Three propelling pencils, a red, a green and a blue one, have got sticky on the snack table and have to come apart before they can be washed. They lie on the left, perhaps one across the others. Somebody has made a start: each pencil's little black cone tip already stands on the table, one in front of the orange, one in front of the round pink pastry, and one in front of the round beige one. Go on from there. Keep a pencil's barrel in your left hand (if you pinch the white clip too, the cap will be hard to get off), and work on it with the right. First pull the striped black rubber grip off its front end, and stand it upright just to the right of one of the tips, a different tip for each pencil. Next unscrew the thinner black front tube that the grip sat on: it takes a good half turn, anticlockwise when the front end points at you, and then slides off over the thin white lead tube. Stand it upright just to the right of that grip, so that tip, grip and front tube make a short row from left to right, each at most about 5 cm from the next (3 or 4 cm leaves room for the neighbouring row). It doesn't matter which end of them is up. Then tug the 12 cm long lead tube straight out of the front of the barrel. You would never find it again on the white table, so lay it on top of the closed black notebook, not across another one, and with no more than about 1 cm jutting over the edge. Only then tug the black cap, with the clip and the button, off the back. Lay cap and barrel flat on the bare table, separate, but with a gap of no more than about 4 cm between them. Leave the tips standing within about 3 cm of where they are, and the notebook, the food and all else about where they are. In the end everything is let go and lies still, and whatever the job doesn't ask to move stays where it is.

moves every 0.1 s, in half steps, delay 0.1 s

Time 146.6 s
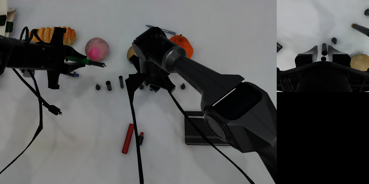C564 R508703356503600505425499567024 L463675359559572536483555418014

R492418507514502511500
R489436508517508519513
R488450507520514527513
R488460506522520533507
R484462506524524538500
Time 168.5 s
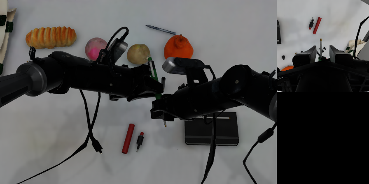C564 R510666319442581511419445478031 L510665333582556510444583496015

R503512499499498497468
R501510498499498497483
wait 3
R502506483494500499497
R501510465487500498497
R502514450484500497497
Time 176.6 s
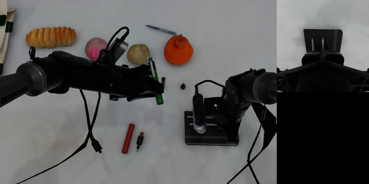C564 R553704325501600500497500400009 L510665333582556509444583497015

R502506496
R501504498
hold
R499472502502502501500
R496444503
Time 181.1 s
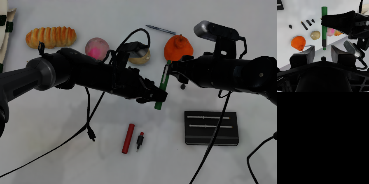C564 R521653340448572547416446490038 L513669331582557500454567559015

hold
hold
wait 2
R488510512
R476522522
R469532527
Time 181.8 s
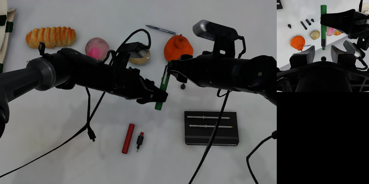C564 R519654341448571547416446489039 L513669331582557499455566559015

R473534524503500499500
R482522518
R489514513
R491508509
R495506506
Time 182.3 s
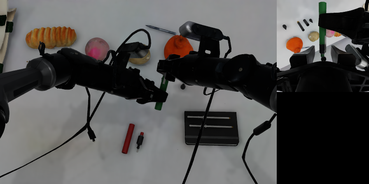C564 R515659345448571548416447488039 L513669331582557499455566559015

R496504503
hold
hold
R500500500498498499461
R500500500498498499461
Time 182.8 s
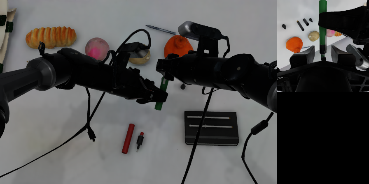C564 R514660346448571548416447489031 L513669331582557499455566559015

R501500498497500501476
R500502496497498501486
R500502496497498501486
R500502496498498499486
R502494505503500499490
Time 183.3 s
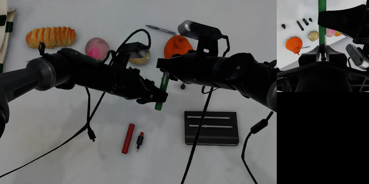C564 R514660346448571548416447489014 L513669331582557499455566559015

R503484517507500499490
R506478525509502500490
R507470532512502499490
R508472530512504499490
R508474529511504501490
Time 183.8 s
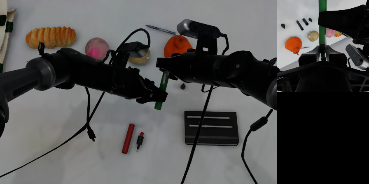C564 R514659346448571547416447487014 L513668331582557500454567559015

R507474526511506501490 L502502496
R507476526511506501490 L502502496
R509476527511506501490 L502502496
R507474526511506501490 L502502496
R508476524511506501490 L500502496
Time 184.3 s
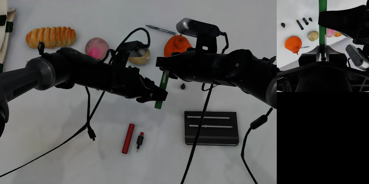C564 R514659347448572547416448487014 L513668332582557500454566559015

R507478521510506503490 L501502494
R508480520508506502490 L502504492
R507484517508506502490 L500504491
R508486515506506501490 L501506489
R507486512506504501490 L501506489
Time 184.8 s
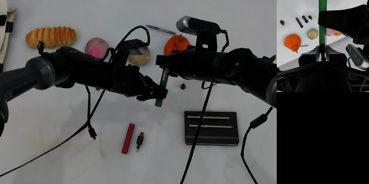C564 R514658349449570550416448486014 L513668332582557501454566559015

R502496501 L501502494
R490526471487492498490 L499492515
R484538464483490498490 L496490522504492497490
R487534467486492497490 L496490522503494499490
R492528476490494497490 L497492521503494499490
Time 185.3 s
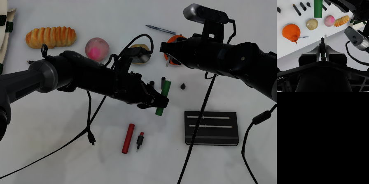C564 R516653353450566556416448487014 L513670328582558496456567560015

R495520487494496499490 L498492517503494499490
R498512495 L497496510
R498504499 L499498506
L500498504
L501498503
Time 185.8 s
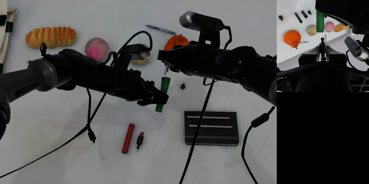C564 R515656350449569552416448486014 L513669330582557498455567559015

hold
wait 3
R512488521500502500490 L507504481496506505490
R522478542498504499490 L513512464488510510490
R546490547493514501490 L515520447482514518490
R567508541486522502490 L517526433481520522490
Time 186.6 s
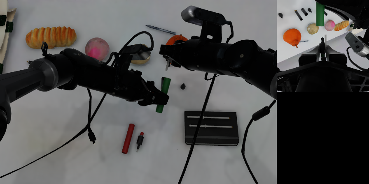C564 R517655353449569552416448488014 L514670328580559496453567557015

R568520529485524504490 L514528434481520522490
R571526523483526503490 L510530434480518524490
R576526521483526503490 L506536432479518525490
R570526516483524503490 L504536437481516526490
R574528513483526503490 L499538437482516529490
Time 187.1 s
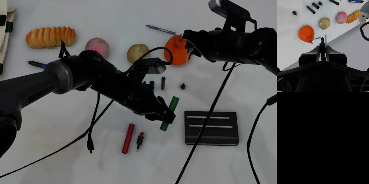C564 R531658359457574552417445508014 L517673318570569482449567554015

R577530511482528505490 L495538437482516532490
R570528507483526503490 L493534446486514529490
R574532503482526505490 L490536448487512531490
R578534500482528505490 L486538451489510537490
R570530498483524503490 L486534455491508533490
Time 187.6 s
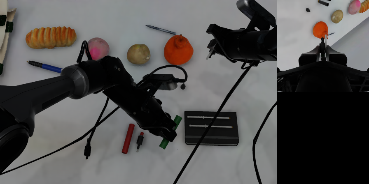C564 R545664362464578551422445529014 L516678309555578471441561552015

R571530496482528505490 L482536458492508534490
R574532494482528505490 L481536462495506538490
R565528494484526506490 L480532468497506534490
R570530489482526505490 L478532472500504536490
R576532486482528505490 L476534475501502538490
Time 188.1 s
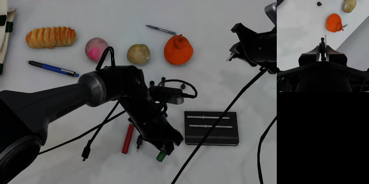C564 R560669362470582548431446549014 L514683303537587468430549551015

R565528485485526504490 L479532479501502534490
R569530482484528506490 L477534482505500536490
R572530479481530506490 L477536487511498537490
R561526480484526506490 L480530490509498531490
R559526480484524506490 L479536497513496533490
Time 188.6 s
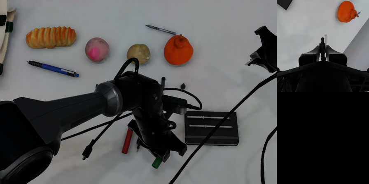C564 R574674359476586545444450566014 L512687300519594473420531552015

R558526477484524506490 L479542501518496536490
R543520481488518503490 L479564506524492538490
R524514487493510501490 L482580509527492535490
R506508492 L488590510521496526490
R503506493 L496592509515498514490
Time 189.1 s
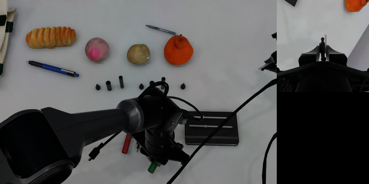C564 R582677357479589541454454576014 L509697300498599485413506549015

R503504495 L497564507508502506490
R503504495 L498536504505502503490
R503504495 L495522502
R502502496 L492524498
L490528497502504505490
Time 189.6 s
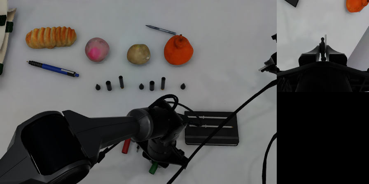C564 R582678356479589541454454576014 L509705301496599489412502548015

L488530497502504505490
L488524497502504505490
L489520495500504504490
L491516496500504504514
L491514496500504504513
